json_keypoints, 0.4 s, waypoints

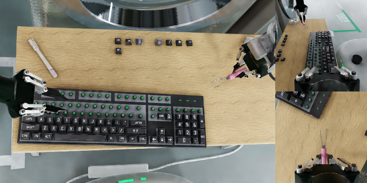R 441 -262 426, 0 -1 -100, 92 38 0, 13. L 343 197 517, -6 -79 -61, -100 7 0, 23. Camera 149 196 1235, 29 -21 -94, -8 -98 19
{"right": {"points": [440.5, -260.2, 546.3, 425.6, -268.2, 426.3, 456.4, -255.4, 426.3]}, "left": {"points": [350.4, 291.2, 590.8, 322.0, 198.1, 517.4, 364.9, 195.1, 517.2]}}

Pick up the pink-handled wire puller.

{"right": {"points": [433.3, -251.5, 527.7, 423.7, -248.9, 407.7, 443.2, -253.4, 407.8]}, "left": {"points": [350.4, 291.2, 590.8, 322.1, 198.1, 517.5, 364.9, 195.1, 517.3]}}
